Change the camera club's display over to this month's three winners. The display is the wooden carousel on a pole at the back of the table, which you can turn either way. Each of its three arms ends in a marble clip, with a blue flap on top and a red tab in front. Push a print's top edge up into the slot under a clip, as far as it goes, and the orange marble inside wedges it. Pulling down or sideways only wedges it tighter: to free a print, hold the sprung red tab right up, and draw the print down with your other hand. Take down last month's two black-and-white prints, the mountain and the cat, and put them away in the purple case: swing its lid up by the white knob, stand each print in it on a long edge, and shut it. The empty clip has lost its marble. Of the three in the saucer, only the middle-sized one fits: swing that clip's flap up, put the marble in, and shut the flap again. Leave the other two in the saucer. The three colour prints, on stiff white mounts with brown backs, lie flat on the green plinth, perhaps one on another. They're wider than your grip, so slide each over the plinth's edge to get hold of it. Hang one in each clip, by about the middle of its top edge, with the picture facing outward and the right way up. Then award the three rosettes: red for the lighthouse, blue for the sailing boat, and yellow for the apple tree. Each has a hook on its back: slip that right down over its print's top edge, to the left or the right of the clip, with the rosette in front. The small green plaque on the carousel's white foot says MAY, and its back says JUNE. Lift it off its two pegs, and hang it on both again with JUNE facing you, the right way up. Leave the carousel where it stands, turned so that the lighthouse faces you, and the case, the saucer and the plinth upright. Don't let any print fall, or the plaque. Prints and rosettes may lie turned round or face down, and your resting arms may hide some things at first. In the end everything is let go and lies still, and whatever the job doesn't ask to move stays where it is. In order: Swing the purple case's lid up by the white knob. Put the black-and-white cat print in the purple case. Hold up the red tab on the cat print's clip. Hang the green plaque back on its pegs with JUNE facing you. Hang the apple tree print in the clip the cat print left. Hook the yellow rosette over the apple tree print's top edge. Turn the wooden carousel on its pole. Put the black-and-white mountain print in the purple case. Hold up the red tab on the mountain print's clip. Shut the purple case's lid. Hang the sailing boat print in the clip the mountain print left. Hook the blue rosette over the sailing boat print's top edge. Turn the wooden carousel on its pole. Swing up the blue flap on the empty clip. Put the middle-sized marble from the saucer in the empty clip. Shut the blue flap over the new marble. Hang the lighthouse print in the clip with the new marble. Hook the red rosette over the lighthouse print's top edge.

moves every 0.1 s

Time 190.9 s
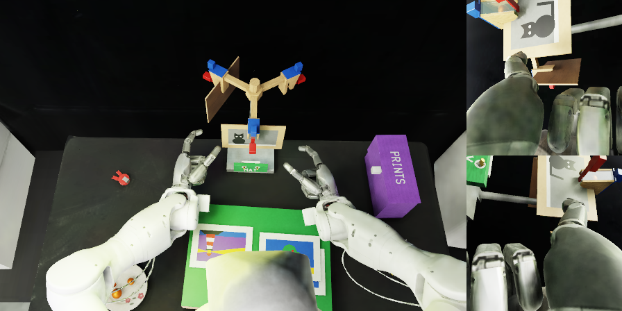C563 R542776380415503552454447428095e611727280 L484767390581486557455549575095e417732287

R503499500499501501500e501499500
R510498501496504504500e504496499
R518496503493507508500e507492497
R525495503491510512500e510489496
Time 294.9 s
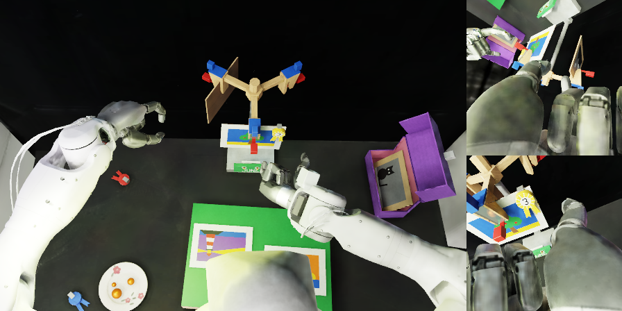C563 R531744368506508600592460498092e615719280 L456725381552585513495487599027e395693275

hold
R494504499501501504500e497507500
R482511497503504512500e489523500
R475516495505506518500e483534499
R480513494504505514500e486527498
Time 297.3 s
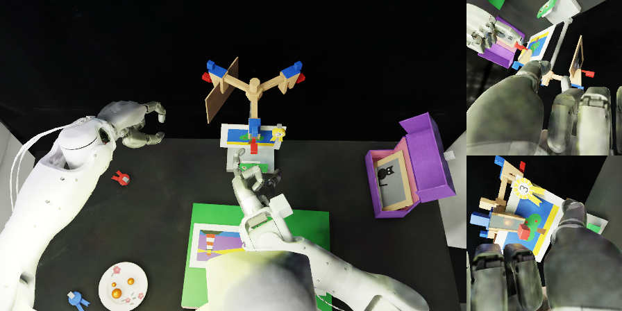C563 R519748369548502587584527453092e588752275 L456725381552585513495487599027e395693275

R514501503503501498500
R514500501503501499500
R514500499503501499500
R514500499503501498500
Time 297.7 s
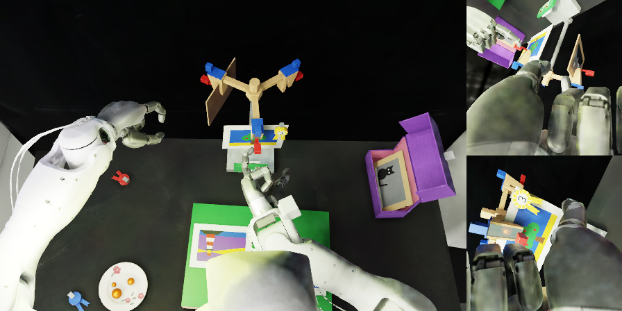C563 R526749369550496587584527453092e592752272 L456725381552585513495487599027e395693275

R514500500503501498500
R513500500503501499500
R514500500503500499500
R514500501502500498500
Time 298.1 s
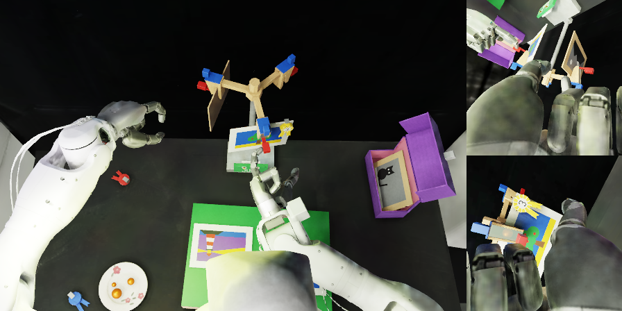C563 R531749369550492586584527453092e597751270 L456725381552585513495487599027e395693275

R514500502502501498500
R514500502502501498500
R514500502502500498500
R513500503502500498500
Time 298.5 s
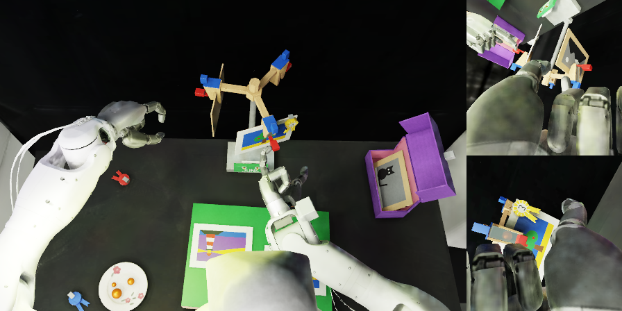C563 R537749370551488585585526453092e600750268 L456725381552585513495487599027e395693275

R513500505502500498500
R513500505
R514500505502500498500
R513500504502501498500
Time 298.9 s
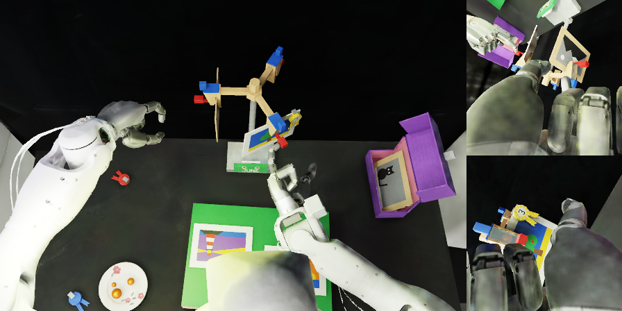C563 R543748372550484585585525454092e603748267 L456725381552585513495487599027e395693275

R513500505501501498500
R512499507501500498500
R512499508501499498500
R512499507502499498500
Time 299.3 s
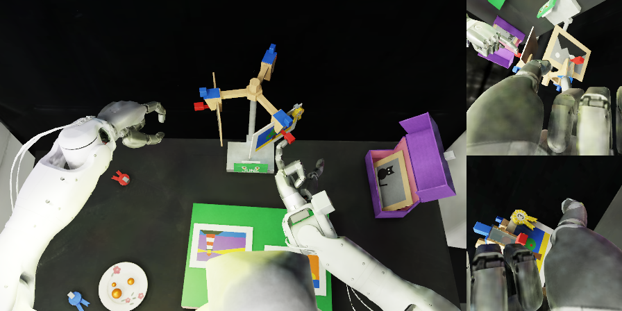C563 R548748375550481585586523455092e605747267 L456725381552585513495487599027e395693275

R513499507
R512500508501500498500
R511499509501500497500
R510499509501499497500
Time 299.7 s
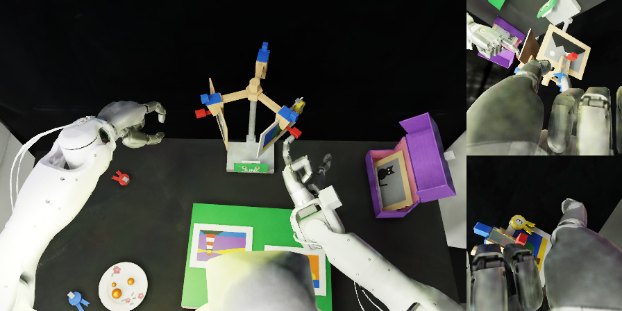C563 R553748378549478585587521456092e607745267 L456725381552585513495487599027e395693275

R510499510
R511499510501500498500
R507499505
R506499506500499499500
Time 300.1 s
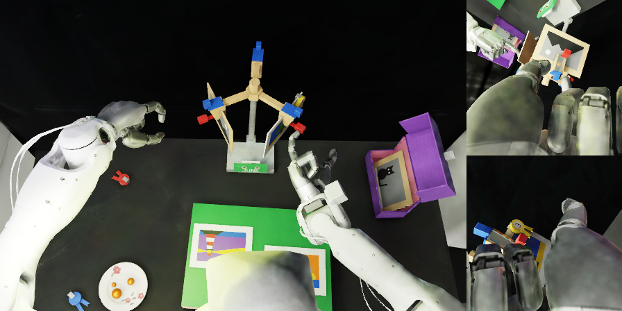C563 R556748382547476585588519456092e608744267 L456725381552585513495487599027e395693275

R507499510500499498500
R509498511501499497500
R508498511
R508499511500499498500
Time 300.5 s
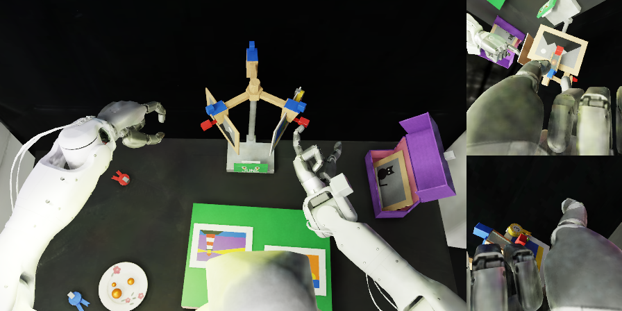C563 R560747386545474585589517458092e608743269 L456725381552585513495487599027e395693275

R505499507
R505499508500499498500
R506499511500498498500
R506498512500498498500
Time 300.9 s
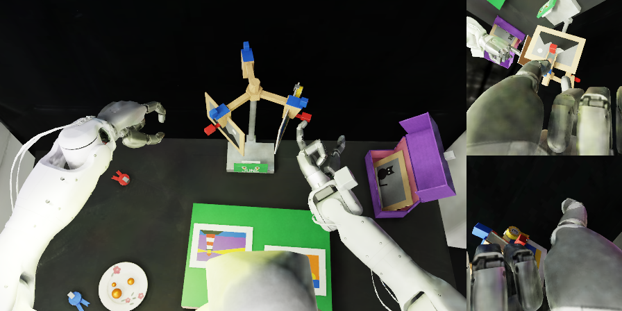C563 R562747390543473586590514460092e608741270 L456725381552585513495487599027e395693275

R506498512500499497500
R506498512500499497500
R503499508
R502499509500499499500
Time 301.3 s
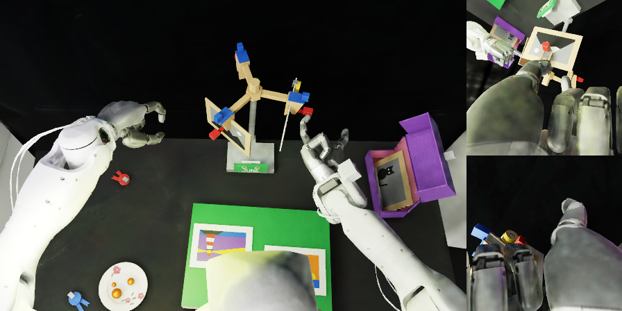C563 R564747395541471587591511461092e608740273 L456725381552585513495487599027e395693275

R503499512500498498500
R503498513500497497500
R503498513500498497500
R503498513500498498500
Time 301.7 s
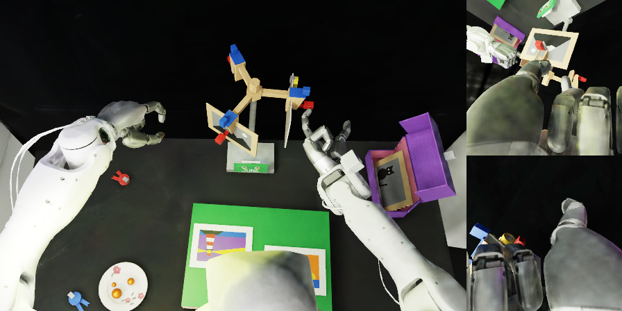C563 R566746400537470588593507464092e606739276 L456725381552585513495487599027e395693275

R502498509
R501498510500498498500
R500499513500498497500
R500498513499498497500
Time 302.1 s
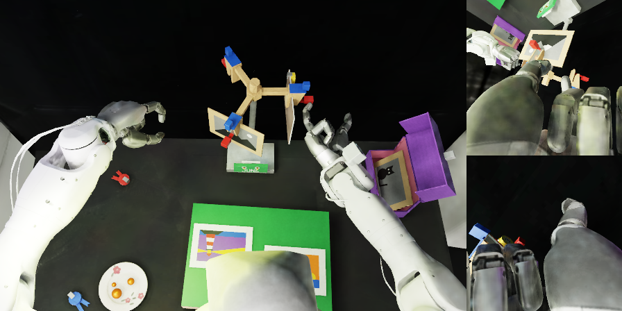C563 R567746405533469589594503466092e604737279 L456725381552585513495487599027e395693275

R500498513499497497500
R500498514500497497500
R500498510
R499498510499498498500
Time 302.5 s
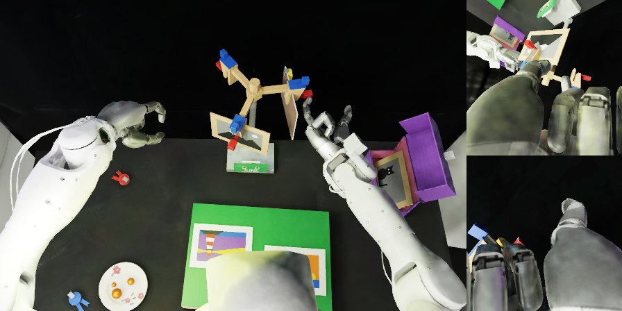C563 R567745411529469591595500469092e602735283 L456725381552585513495487599027e395693275

R498498513499497497500
R498498513500497497500
R498498513499497497500
R497497514499497497500
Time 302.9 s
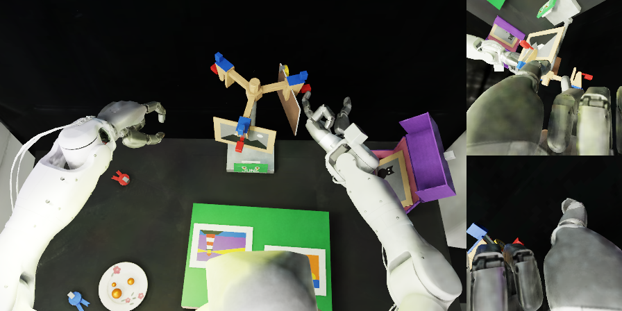C563 R566745416524469592596495473092e598732287 L456725381552585513495487599027e395693275

R498497511500498497500
R497498510499498497500
R496498512499497497500
R495498512499496497500
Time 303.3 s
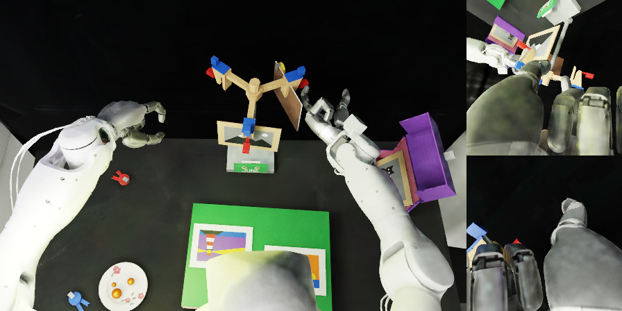C563 R566744421519469593597490477092e594729291 L456725381552585513495487599027e395693275

R495498511499497498500
R496498510500497498500
R496498509500497498500
R496498508499498498500
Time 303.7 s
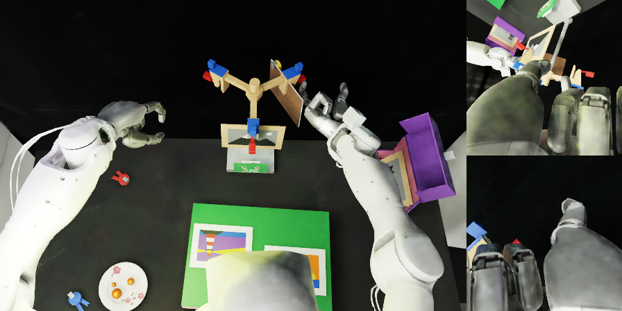C563 R564743426514470594597486481092e589726295 L456725381552585513495487599027e395693275

R497498505
R502494500500498498500
R505490498499496496500
R508488498499496496500
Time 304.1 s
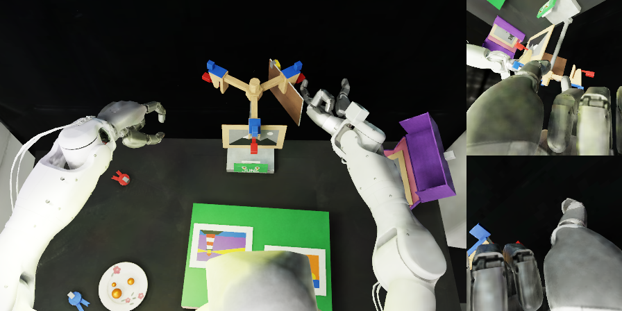C563 R565741426510470595597483484092e590724296 L456725381552585513495487599027e395693275

R508488498499496496500
R508488498499496496500
R505492498499497497500
R502497499
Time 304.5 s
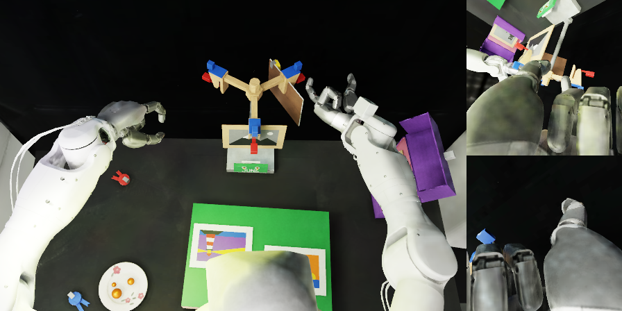C563 R567737425503471596597477490092e594721295 L456725381552585513495487599027e395693275

hold
hold
hold
R501500500e500500500
R501501500501500497500e501500499
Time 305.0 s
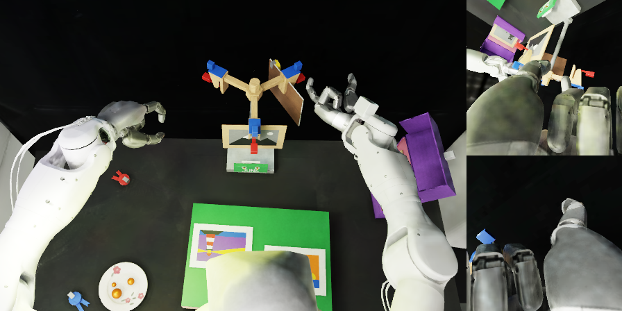C563 R568737425503471596597476490093e594721295 L456725381552585513495487599027e395693275

R502503499501501494500e502500499
R503504499501501491500e503500498
R505506499502501487500e503500498
R506506499502501485500e504500498
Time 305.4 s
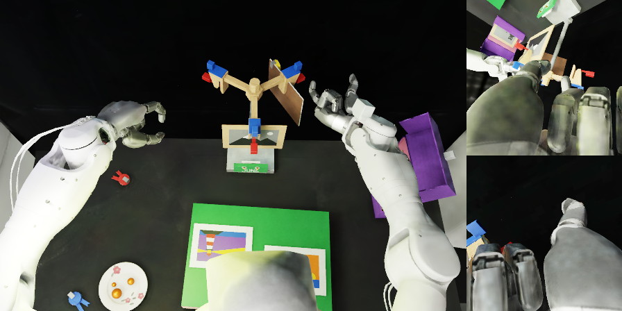C563 R569739425499469595591461488093e595721295 L456725381552585513495487599027e395693275

R507506499503501483500e504500498
R507506498504501481500e505500497
R508506498505502479500e506500497
R510504498506502477500e507499497
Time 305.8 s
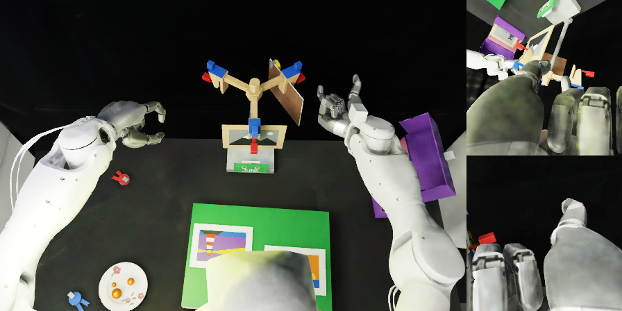C563 R572741424490464593575436483093e597721294 L456725381552585513495487599027e395693275

R510502497506501475500e507499496
R509500497508501474500e507500496
R508499497509500474500e507500496
R507497496510499473500e508499496
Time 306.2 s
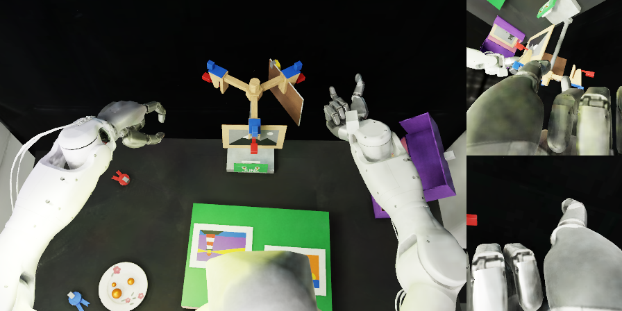C563 R576741422475460588543414473093e601721292 L456725381552585513495487599027e395693275

R505494495511499473500e508499495
R502492494512499473500e508499495
R499492492513497472500e508499495
R495491491514496473500e508499495
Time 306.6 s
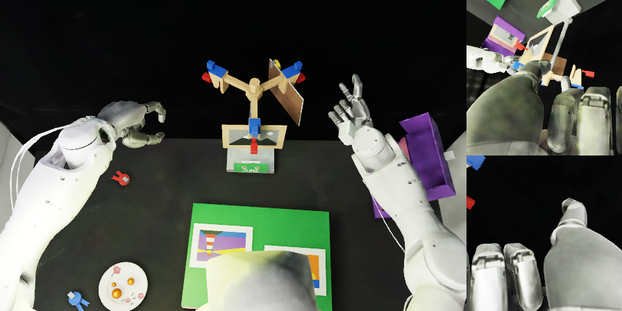C563 R576738419454459579506410457093e604720290 L456725381552585513495487599027e395693275

R492491489515495474500e508499495
R488492487515493474500e508499494
R486493485515493475500e508499494
R482495483515492476500e508499494
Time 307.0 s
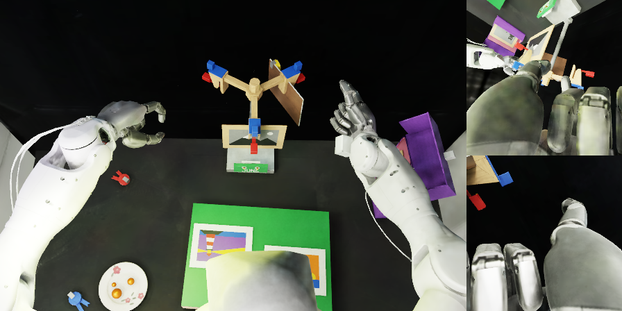C563 R570735413431465564478426437093e607720287 L456725381552585513495487599027e395693275

R480497481515490477500e507499494
R479499479514489479500e507499494
R478502477513489480500e507498494
R478505476513489481500e507498495
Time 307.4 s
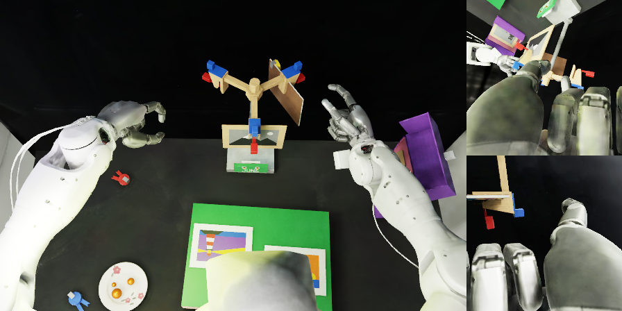C563 R560735404413480545470450419093e610719285 L456725381552585513495487599027e395693275

R479506475512488482500e506499495
R479508474511488483500e506499495
R481510475510488485500e505499495
R483511475509488487500e505499496
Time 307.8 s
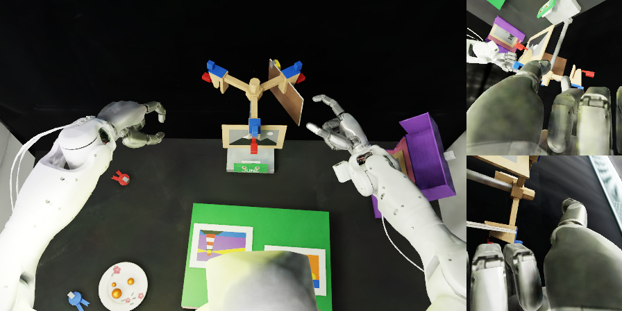C563 R551739393403497525476472407093e613719283 L456725381552585513495487599027e395693275

R485512476507489488500e505499496
R488511478506490490500e504499496
R490511480506492491500e504499497
R492510483505493492500e503499497
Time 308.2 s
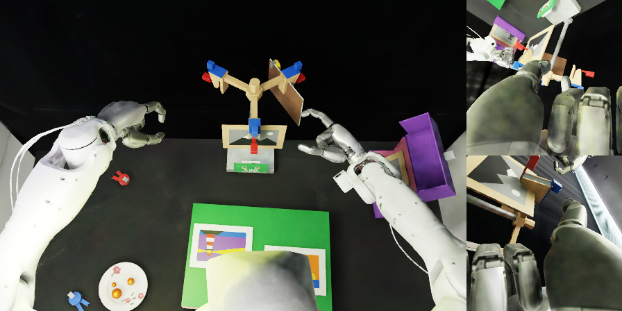C563 R545744383401511512487484402093e615718281 L456725381552585513495487599027e395693275

R494507487503494495500e502500498
R496505491502496497500e501500499
R498503495502498498500e501500499
R499501498e500500500
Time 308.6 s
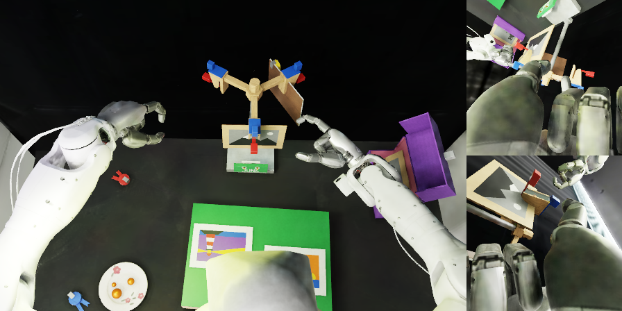C563 R544746380401515507491487401093e615718281 L456725381552585513495487599027e395693275

hold
hold
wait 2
R493503507499500500500e492500508
R476511520e474499525
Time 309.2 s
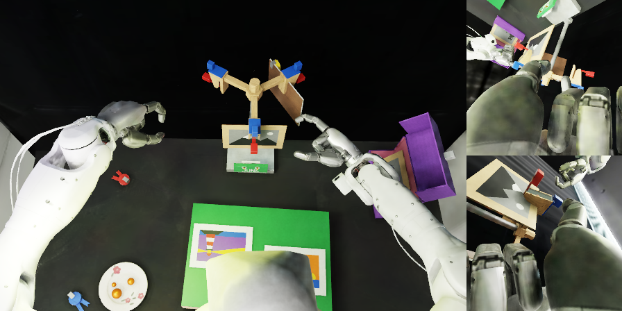C563 R541748383401515508490486401093e612718283 L456725381552585513495487599027e395693275

R461513528e459498535
R466506522e465498528
R484501509e484498511
R497500502
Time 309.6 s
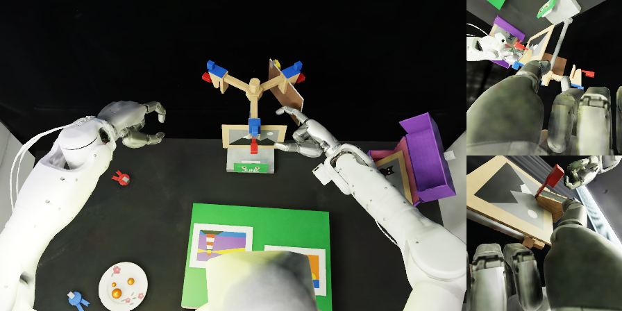C563 R531750390401515507491486401093e602717292 L456725381552585513495487599027e395693275

hold
hold
hold
R498500499501499500460
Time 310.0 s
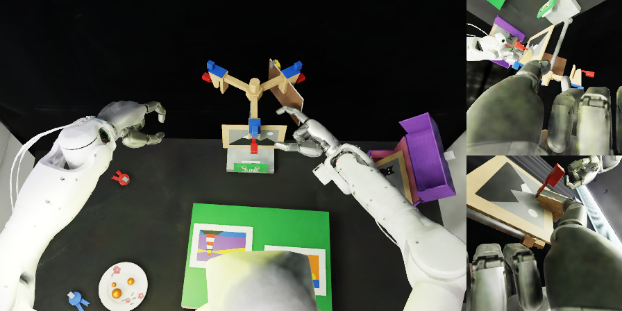C563 R531750390401515507491487401081e602717292 L456725381552585513495487599027e395693275

R498500499501499500460
R499501500500499500460
R500501500500500500460
R500500500500500500465
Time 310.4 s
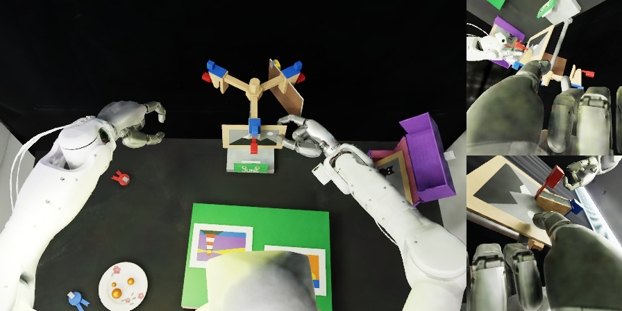C563 R531750390401515506492487401015e601717293 L456725381552585513495487599027e395693275

R501500500500500499486
hold
hold
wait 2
L504503499499500499500e501501502
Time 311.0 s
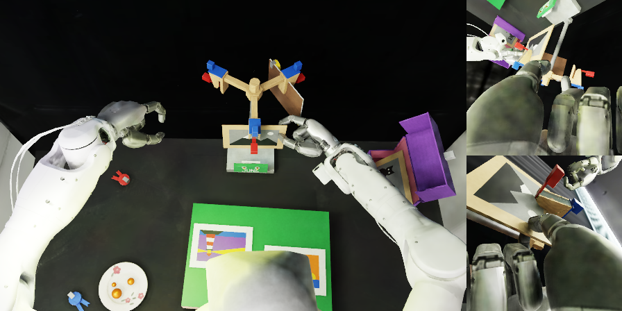C563 R531750390401515506492487401002e601717293 L456725381552584513495487599027e396693275

L516511498494501494500e504506508
L532521496488503487500e509512515
L545530492483504482500e513519520
L555534488478504477500e517527522
